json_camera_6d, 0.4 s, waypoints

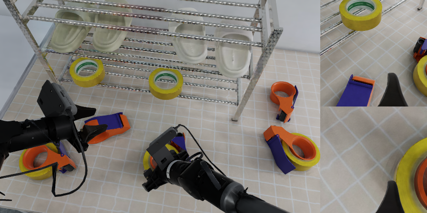R -12 171 707, -39 11 91, 74 -55 39, 55. L -159 34 617, 69 -13 71, 58 68 -44, 51. Camera 768, 0 -55 -84
{"right": {"position": [-0.012, 0.171, 0.707], "rotation": [-0.543, -0.830, -0.130, 0.742, -0.547, 0.389], "gripper": 0.055}, "left": {"position": [-0.159, 0.034, 0.617], "rotation": [0.430, -0.719, -0.546, 0.585, 0.683, -0.438], "gripper": 0.051}}

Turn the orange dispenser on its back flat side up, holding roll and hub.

{"right": {"position": [-0.024, 0.189, 0.748], "rotation": [-0.593, -0.792, -0.148, 0.698, -0.597, 0.396], "gripper": 0.054}, "left": {"position": [-0.161, 0.032, 0.618], "rotation": [0.430, -0.718, -0.547, 0.588, 0.683, -0.434], "gripper": 0.050}}
